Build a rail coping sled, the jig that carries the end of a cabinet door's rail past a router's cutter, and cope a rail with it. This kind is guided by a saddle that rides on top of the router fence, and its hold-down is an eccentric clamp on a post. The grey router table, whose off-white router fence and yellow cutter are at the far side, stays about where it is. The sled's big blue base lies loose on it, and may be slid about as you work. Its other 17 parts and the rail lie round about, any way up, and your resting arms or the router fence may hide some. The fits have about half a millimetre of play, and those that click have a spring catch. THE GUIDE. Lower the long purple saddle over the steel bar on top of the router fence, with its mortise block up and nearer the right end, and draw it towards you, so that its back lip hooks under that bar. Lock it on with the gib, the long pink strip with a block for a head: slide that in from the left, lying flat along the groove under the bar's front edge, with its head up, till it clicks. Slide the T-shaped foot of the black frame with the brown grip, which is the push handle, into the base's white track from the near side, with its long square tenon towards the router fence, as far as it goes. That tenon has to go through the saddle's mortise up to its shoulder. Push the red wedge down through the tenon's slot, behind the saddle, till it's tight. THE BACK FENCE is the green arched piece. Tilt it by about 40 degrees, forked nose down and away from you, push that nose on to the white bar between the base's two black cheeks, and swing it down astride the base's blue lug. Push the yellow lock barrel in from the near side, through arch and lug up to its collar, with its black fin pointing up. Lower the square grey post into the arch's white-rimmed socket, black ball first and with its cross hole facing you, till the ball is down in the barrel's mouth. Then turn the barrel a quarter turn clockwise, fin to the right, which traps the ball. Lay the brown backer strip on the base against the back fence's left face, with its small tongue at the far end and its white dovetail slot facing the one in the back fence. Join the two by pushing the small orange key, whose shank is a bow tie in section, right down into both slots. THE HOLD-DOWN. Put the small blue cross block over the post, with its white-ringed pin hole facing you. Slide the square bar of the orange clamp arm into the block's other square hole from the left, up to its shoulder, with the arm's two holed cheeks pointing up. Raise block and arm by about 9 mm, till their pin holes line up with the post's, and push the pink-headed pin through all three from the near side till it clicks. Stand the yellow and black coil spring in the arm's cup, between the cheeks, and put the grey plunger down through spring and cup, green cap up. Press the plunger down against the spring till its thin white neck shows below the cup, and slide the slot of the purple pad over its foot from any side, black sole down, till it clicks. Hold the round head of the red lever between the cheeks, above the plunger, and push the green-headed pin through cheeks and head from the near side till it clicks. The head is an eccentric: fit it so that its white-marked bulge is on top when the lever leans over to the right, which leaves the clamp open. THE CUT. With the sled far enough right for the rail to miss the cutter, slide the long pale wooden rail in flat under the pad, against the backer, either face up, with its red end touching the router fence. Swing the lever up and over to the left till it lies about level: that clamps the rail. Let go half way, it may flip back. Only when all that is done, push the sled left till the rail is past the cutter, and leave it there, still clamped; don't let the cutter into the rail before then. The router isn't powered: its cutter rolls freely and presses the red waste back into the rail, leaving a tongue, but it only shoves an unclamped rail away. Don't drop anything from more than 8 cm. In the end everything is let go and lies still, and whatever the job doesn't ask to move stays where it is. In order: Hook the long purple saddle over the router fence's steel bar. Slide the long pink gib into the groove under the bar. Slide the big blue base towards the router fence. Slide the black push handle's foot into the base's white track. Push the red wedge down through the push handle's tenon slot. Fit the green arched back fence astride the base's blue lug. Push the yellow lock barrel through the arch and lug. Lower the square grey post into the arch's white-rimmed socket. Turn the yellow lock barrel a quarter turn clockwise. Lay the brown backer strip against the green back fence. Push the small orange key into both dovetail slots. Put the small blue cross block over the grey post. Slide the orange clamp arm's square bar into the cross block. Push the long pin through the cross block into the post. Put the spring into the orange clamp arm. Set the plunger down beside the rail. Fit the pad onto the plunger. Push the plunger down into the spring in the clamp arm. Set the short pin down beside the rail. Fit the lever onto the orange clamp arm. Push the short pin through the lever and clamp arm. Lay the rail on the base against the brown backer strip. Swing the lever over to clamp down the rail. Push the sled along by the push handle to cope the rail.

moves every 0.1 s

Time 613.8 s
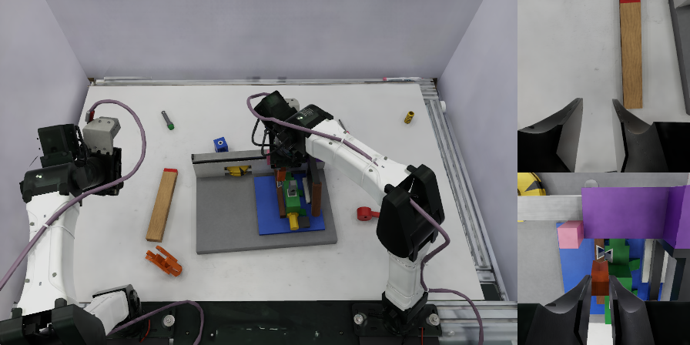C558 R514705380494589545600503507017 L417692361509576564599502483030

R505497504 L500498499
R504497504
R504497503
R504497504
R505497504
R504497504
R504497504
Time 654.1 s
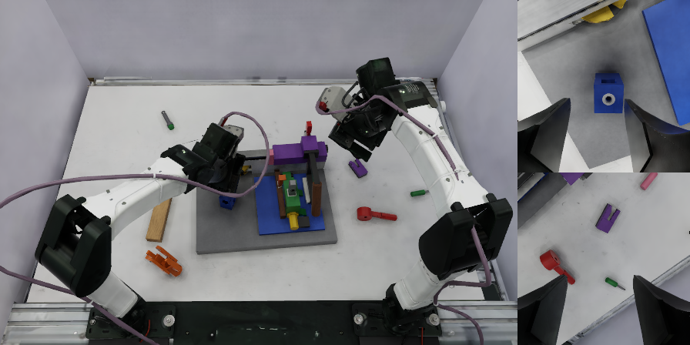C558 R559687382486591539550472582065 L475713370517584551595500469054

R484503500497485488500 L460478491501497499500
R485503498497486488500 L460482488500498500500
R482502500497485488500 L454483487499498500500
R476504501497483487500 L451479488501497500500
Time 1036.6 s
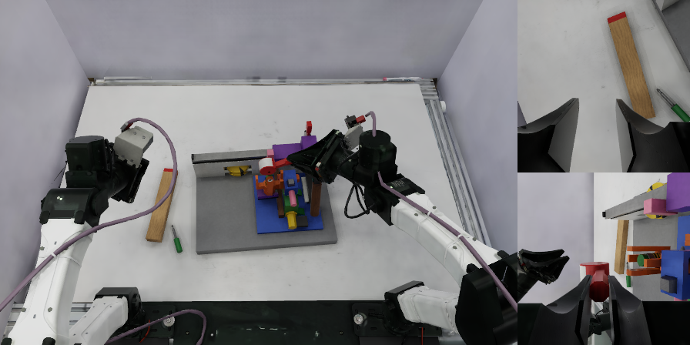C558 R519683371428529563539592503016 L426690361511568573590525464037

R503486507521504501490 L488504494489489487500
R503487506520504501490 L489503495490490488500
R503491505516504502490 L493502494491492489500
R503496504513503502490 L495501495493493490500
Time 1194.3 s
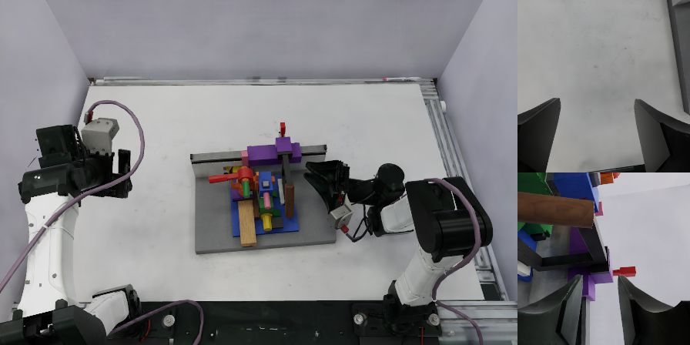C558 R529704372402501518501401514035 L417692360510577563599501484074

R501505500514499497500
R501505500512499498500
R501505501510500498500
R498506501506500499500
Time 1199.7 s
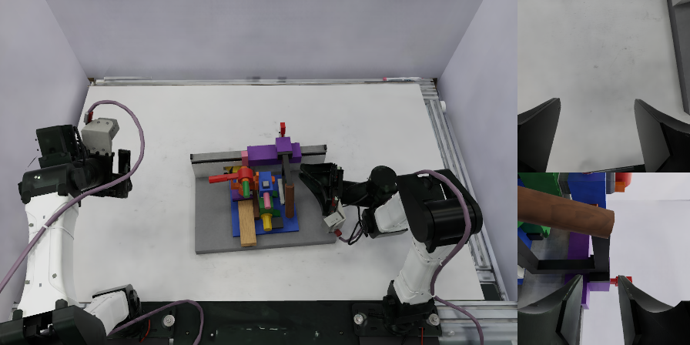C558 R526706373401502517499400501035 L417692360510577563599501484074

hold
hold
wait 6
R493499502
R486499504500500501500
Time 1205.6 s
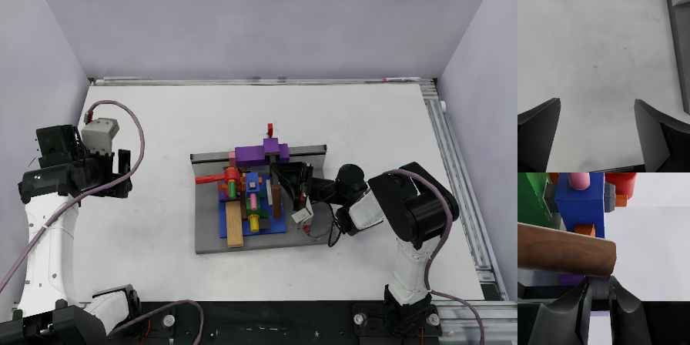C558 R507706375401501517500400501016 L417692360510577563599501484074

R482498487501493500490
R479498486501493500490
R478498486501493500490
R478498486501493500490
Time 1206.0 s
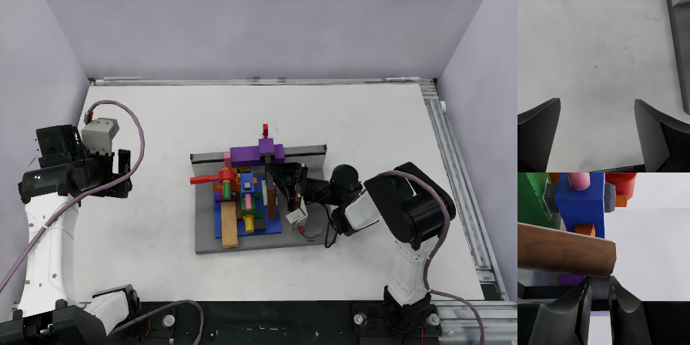C558 R504706375402501517499400501016 L417692360510577563599501484074

R479498486501493500490
R483498487501492500490
R482498487501492500490
R481498486501492501490
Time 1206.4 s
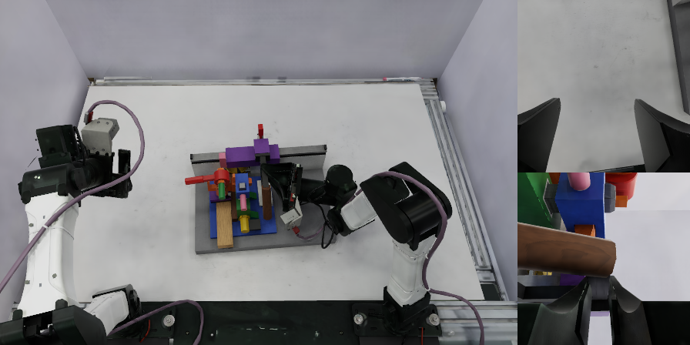C558 R501706374401501517499400501016 L417692360510577563599501484074

R483498486501493501490
R482497486501493501490
R482497486501493500490
R480497486501493500490
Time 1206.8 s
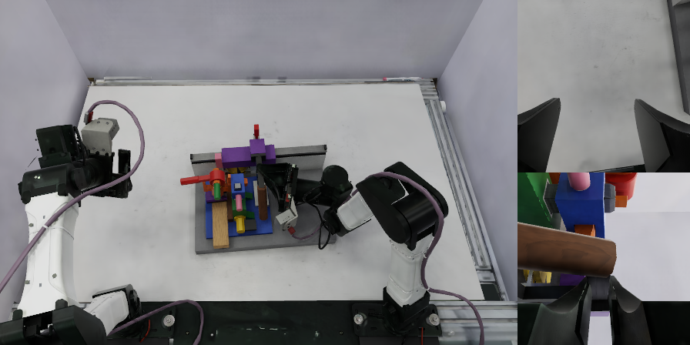C558 R498706374401501517500400501016 L417692360510577563599501484074

R478497486501493500490
R481497486501493500490
R482497486501493501490
R481497486501493501490
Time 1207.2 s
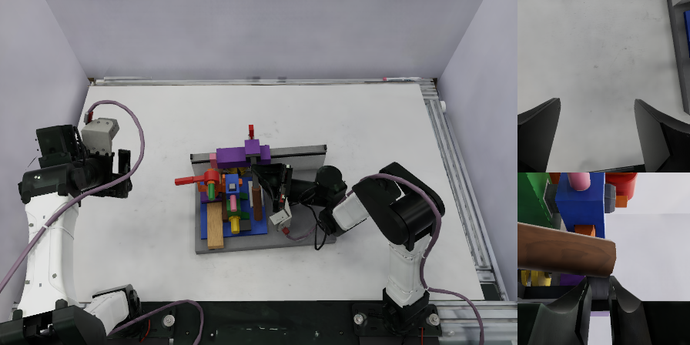C558 R495706374401501517499400501016 L417692360510577563599501484074

R479497485501493501490
R478497485501493501490
R482497486501493500490
R486497486501493500490
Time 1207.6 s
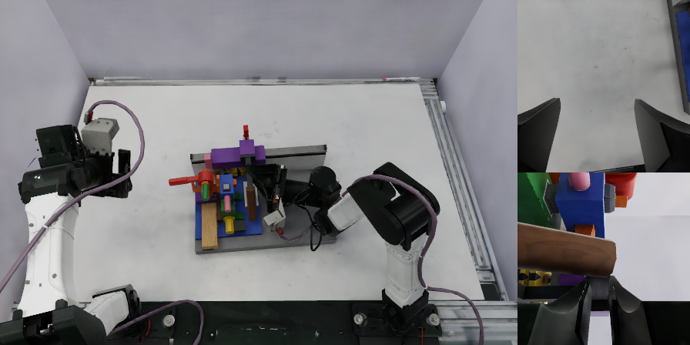C558 R492706374401501517500400501016 L417692360510577563599501484074

R489497486501493500490
R492498490501494500490
R494498492501496500490
R494498493501496500490
R496498495501497500490
R498499497501498500490
R500499499501500500490
R501499502500501500490
R501499501
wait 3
R501499500500500500530
R501499500500500500530
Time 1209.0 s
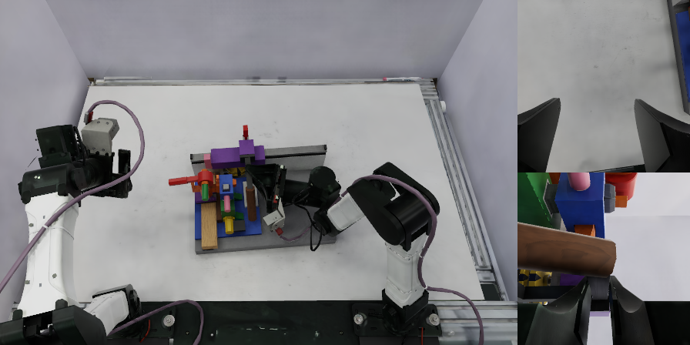C558 R492706374401501517499400501030 L417692360510577563599501484074

R501499500500500500527
hold
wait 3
R510500498
R519501496
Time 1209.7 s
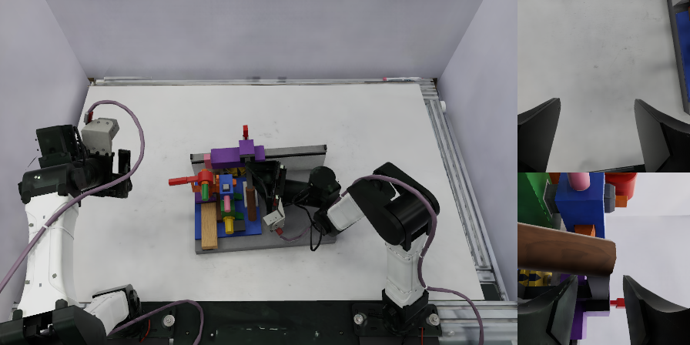C558 R492706374402501517499400501045 L417692360510577563599501484074

R527501493
R532500491
R525494490
R520491488503497502500
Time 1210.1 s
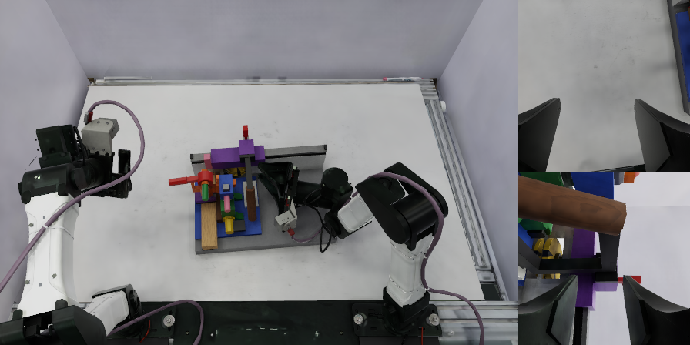C558 R500708374402502520498400503045 L417692360510577563599501484074

R517492487503497501500
R517495487502497501500
R513495489502497501500
R511495490502497501500
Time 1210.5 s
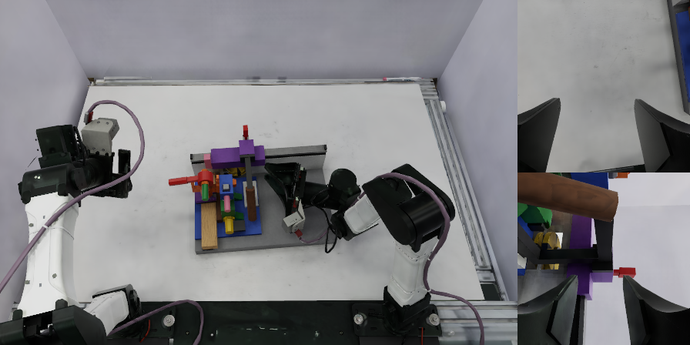C558 R504707373402502519499400503045 L417692360510577563599501484074

R510496490502497501500
R512497490
R511496490
R510496490
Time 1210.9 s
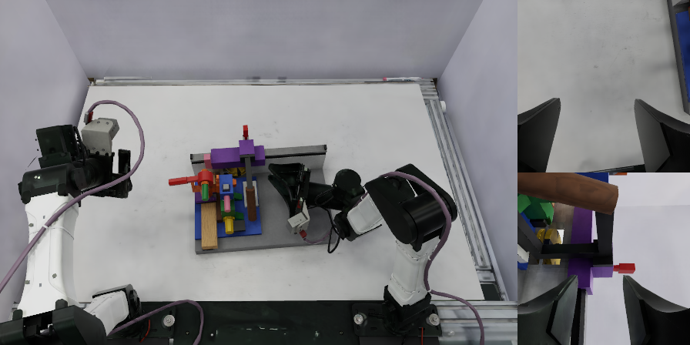C558 R506707373402501519499400502045 L417692360510577563599501484074

R510496490
R508496491
R507497492
R504497492
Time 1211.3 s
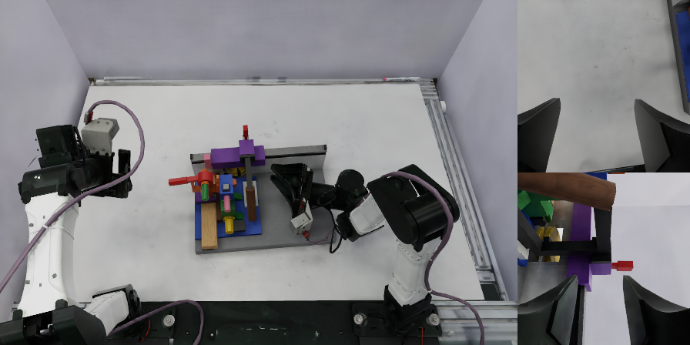C558 R508707372402501518499400502045 L417692360510577563599501484074

R504497492
R504497492
R504497492
R504497492
R504498492
R504498492
R503498494
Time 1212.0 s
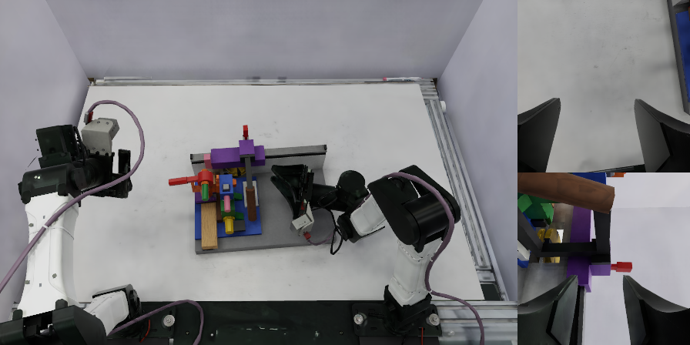C558 R508707371402501518500400502045 L417692360510577563599501484074

R503498496
R503498496
R503498496
R502499496
R502499496
R502499496
R502499496
R502499496
R502499496
R502499496
R502499496
R502499496
R502499497
R502499498
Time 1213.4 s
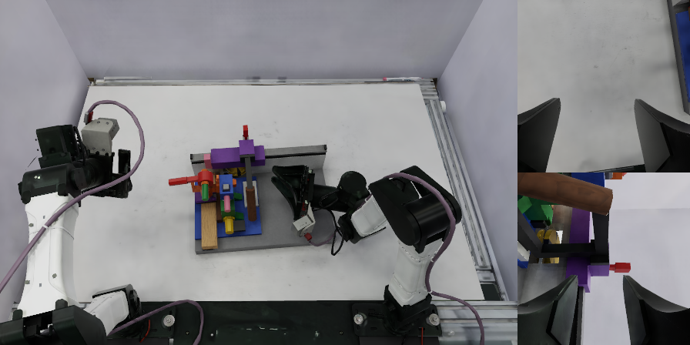C558 R508706370401500517500400501045 L417692360510577563599501484074

hold
hold
hold
hold
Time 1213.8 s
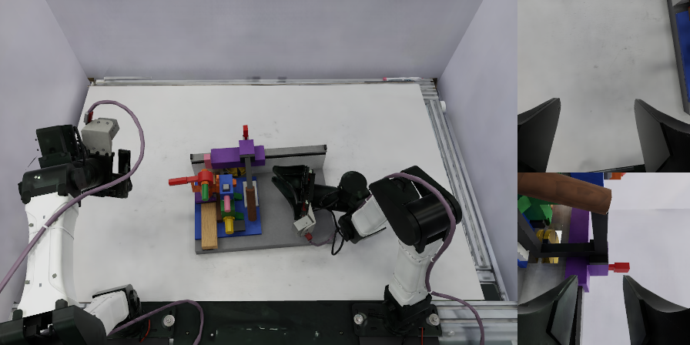C558 R509706370401500517500400501045 L417692360510577563599501484074

hold
hold
hold
hold
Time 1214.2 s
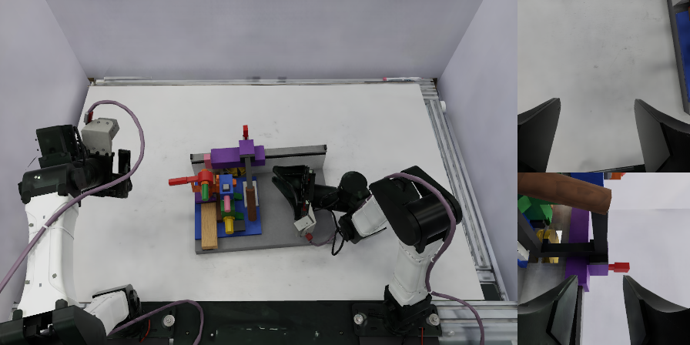C558 R509706370401500517500400501045 L417692360510577563599501484074

hold
hold
hold
hold
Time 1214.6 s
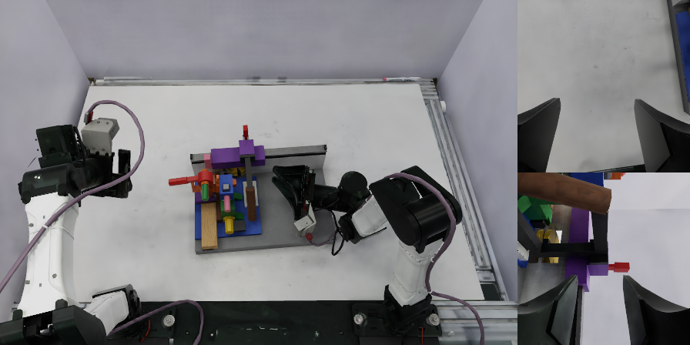C558 R509706370401500517500400501045 L417692360510577563599501484074

done
